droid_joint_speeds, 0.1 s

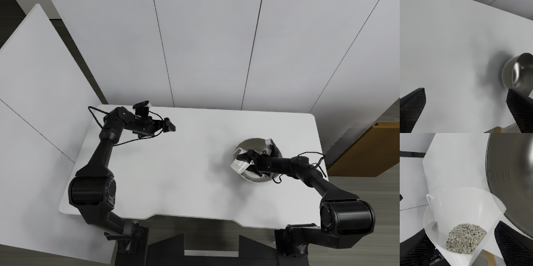R joints 5 79 -31 79 46 -34, 263 -127 180, 35 74 -57, -22 -53 -82, 67. L joints -1 90 -72 -35 60 15, 364 195 253, 30 -48 -82, -10 -87 48, 100. Camera -143 16 1044, 53 3 -85, 2 -100 -3

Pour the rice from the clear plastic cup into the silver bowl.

[-0.24, 0.14, 0.27, 0.49, 0.36, -0.17, 0.39, -0.08, -0.03, 0.06, -0.03, -0.10, 0.02, 0.00]
